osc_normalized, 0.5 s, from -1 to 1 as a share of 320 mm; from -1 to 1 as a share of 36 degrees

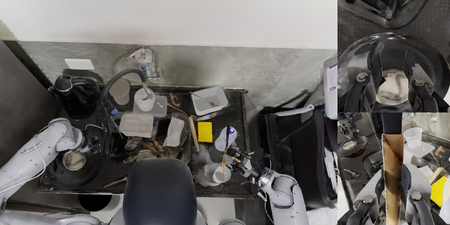R 310 -251 259, 56 83 1, 81 -54 -22, 21. L 350 304 134, 9 -23 -97, -92 -40 1, 24. Camera 59 -27 1173, 42 1 -91, 3 -100 0

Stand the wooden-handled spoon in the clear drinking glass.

[-0.010, -0.067, -0.030, 0.132, -0.028, -0.250, 1.00, 0.000, 0.000, 0.000, 0.000, 0.000, 0.000, 0.59]
